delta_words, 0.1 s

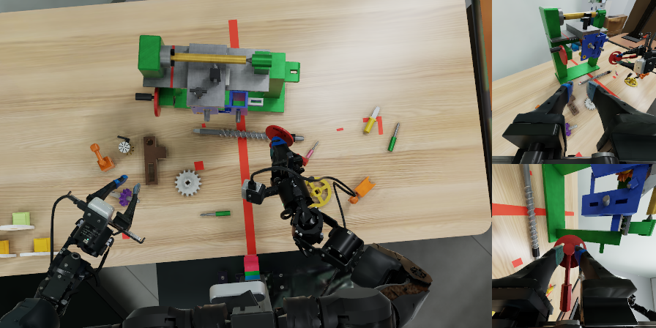R 59 1334 154, -28 42 86, -1 -90 43, 17. L -222 1247 67, 51 27 82, 85 0 -52, 23. Camera 1470, 0 100 8, 100 0 0

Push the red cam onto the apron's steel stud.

R left 16 up 12 near 1 tipaway 3 ccw 7 tipright 6 close 17 L right 0 tipaway 0 open 1
